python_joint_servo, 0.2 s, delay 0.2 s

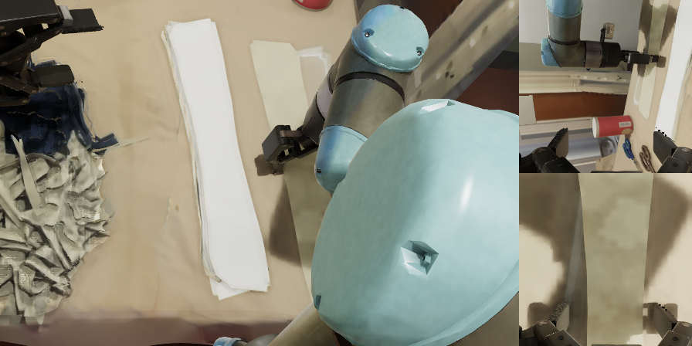R joints 69 -86 139 -144 -90 -27, 389 -310 7, 0 0 -100, -11 99 0, 88. L joints 57 -73 140 -229 -126 -79, 416 -2 233, 32 -91 -27, -9 25 -96, 87. Camera 3 2 858, 39 -25 -89, -10 -97 23
right.servo_j([1.202, -1.496, 2.423, -2.510, -1.576, -0.473])
right.gripper.move(0.088)
left.servo_j([0.990, -1.270, 2.443, -4.003, -2.191, -1.371])
left.gripper.move(0.087)

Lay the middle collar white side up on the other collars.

right.servo_j([1.201, -1.483, 2.427, -2.525, -1.576, -0.474])
left.gripper.move(0.088)
